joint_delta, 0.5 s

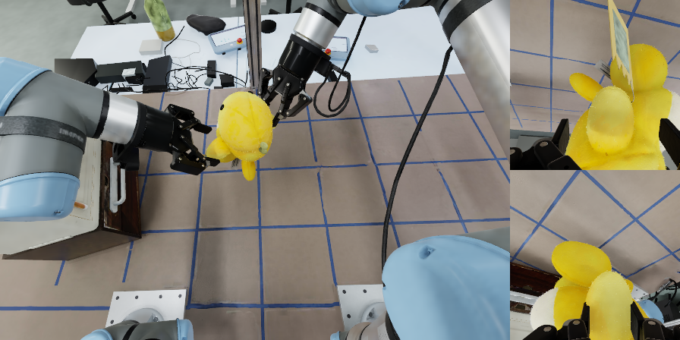R joints 97 -68 57 -55 -59 48, 510 -41 389, -43 48 -76, -74 -67 0, 39. L joints -87 -75 -106 -79 49 -104, 434 88 391, 17 -63 -76, 97 25 1, 87. Camera 185 -20 792, 42 3 -91, -3 -100 -5

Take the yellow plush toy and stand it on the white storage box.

R500500500500500500461 L489493485529499489420
